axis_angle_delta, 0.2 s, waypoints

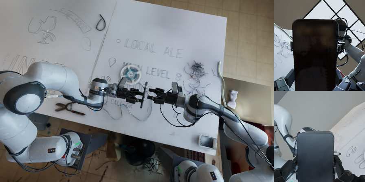R 428 -38 218, 0 100 -1, 70 0 -71, 89. L 399 -19 188, 0 -100 0, -70 0 71, 82. Camera 210 -17 1076, 24 6 -97, 23 -97 0

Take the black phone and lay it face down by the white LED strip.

right position: 0.1 1.2 0.1; rotation: -0.49 -0.28 -0.83 0.2; gripper: 8.9
left position: 0.0 0.0 0.0; gripper: 4.1
